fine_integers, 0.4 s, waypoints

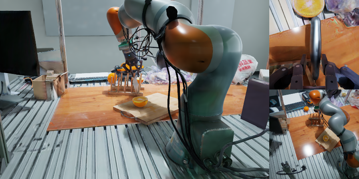R 767 65 90, 6 -29 -96, -27 -93 26, 35. Camera -584 314 407, 94 -17 -29, -18 -98 0
76743,6495,9036,28334,-3753,1421,3531

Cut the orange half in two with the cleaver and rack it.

76698,6017,8177,28312,-3735,1387,3
